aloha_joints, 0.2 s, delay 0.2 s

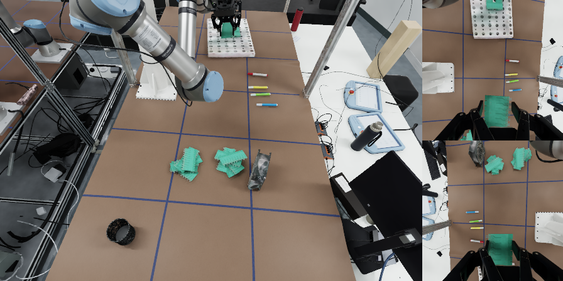R joints 43 -29 119 -137 114 148, 432 -83 432, 12 5 -99, -99 1 -12, 59. L joints -41 -159 -111 -46 -112 -154, 433 10 442, 13 -6 -99, 99 -1 13, 72. Camera 419 -1140 1004, -3 57 -82, 100 7 1
[-0.707, -2.776, -1.929, -0.802, -1.963, -2.695, 0.82, 0.754, -0.512, 2.073, -2.399, 1.994, 2.590, 0.68]

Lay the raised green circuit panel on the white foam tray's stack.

[-0.697, -2.766, -1.929, -0.828, -1.952, -2.709, 0.82, 0.754, -0.512, 2.074, -2.399, 1.994, 2.589, 0.30]
